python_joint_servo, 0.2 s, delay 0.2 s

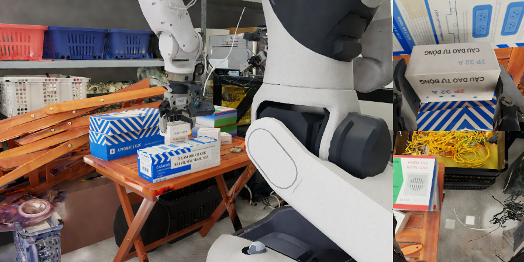R joints -99 -79 95 -126 -78 -4 65, 461 -256 268, 81 9 -57, 11 -99 1, 126. L joints -8 -56 63 -116 120 -32 -7, 292 233 119, 14 -1 -99, 4 100 -1, 81. Camera -499 786 334, 76 -61 -22, -62 -78 0
right.servo_j([-1.726, -1.371, 1.659, -2.201, -1.357, -0.065, 1.128])
right.gripper.move(0.126)
left.servo_j([-0.141, -0.971, 1.102, -2.026, 2.101, -0.559, -0.115])
left.gripper.move(0.081)

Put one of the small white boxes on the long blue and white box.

left.servo_j([-0.173, -0.865, 1.233, -2.049, 2.193, -0.491, -0.126])
left.gripper.move(0.063)
